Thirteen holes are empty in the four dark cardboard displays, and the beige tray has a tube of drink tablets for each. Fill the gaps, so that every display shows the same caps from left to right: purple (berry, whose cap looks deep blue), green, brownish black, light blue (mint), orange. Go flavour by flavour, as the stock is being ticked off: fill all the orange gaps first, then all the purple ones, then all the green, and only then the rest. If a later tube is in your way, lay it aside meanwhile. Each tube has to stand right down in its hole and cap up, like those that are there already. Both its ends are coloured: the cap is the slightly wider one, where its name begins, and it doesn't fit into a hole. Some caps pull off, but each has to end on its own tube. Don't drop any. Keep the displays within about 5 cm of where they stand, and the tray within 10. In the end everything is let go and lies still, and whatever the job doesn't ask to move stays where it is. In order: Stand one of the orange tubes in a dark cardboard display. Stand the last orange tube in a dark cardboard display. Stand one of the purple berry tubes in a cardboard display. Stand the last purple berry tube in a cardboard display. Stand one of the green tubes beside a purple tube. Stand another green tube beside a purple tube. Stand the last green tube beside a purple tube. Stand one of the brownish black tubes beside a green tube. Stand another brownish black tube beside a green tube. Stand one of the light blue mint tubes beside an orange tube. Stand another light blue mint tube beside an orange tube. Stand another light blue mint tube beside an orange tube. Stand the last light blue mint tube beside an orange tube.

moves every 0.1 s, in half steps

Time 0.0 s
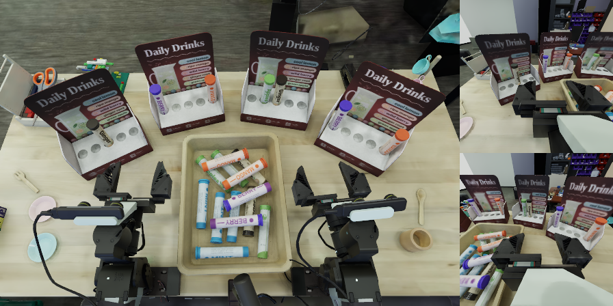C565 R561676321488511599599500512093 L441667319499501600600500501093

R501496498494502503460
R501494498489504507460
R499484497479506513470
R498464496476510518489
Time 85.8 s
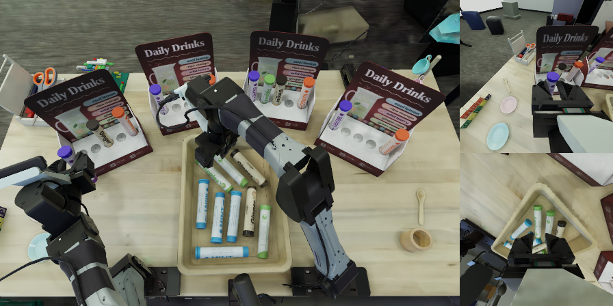C565 R492689329486599492573516567035 L396664324465530589593498538026

L482436511520498521490
L486434508520498521490
L487436506520498518490
L488438505518498517490
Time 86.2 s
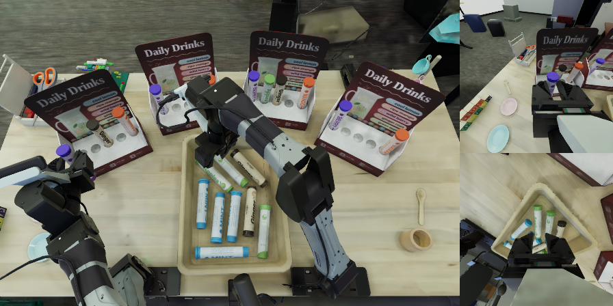C565 R492689329486599492572516567035 L396663324464528589593498538026

L488442505516498516490
L491444504516498516490
L493450505513498514490
L494458503512498511490
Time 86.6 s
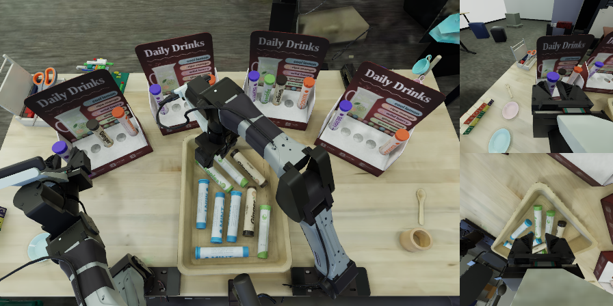C565 R492689329486599492572516567035 L395659325463522590592501538026

L495472501508498507490
L496482500
L497492501
L499494502
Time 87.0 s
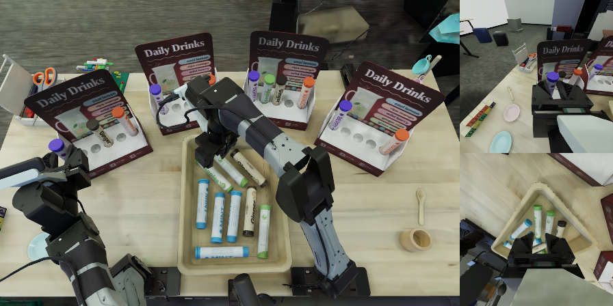C565 R492689329486599492572516567035 L395657325462519590592502539026

L499496502
L497496501
L498496499
hold
hold
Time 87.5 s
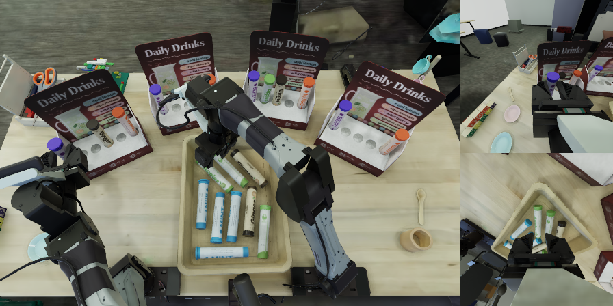C565 R492689329486599492572516567035 L394656325462518591592502539026

L502504501
L502506501
L502504501
L500504500
L500506500
L500504500
L502504501
L499508506500502500490
L495512513502502501490
L486518524506502506490
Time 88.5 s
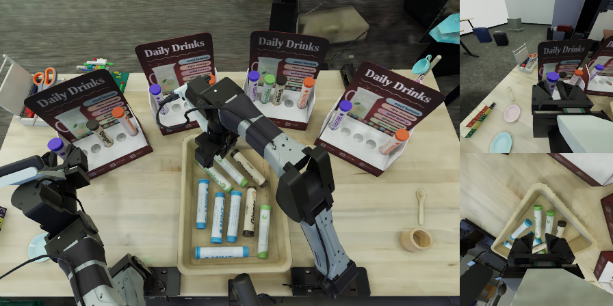C565 R492689329486599492572516567035 L394657326462519590592502539026

L481518533513502510490
L477522540518502513490
L481526540518502513490
L488506528518502513490
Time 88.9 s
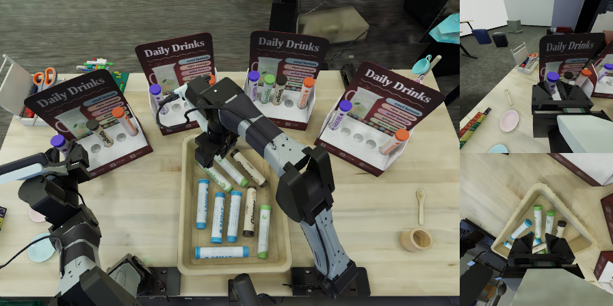C565 R492689329486599492572516567035 L390665332463517591593502538026

L490490525519500515490
L491484520521500516490
L491498520517500514490
L495506509511500509490
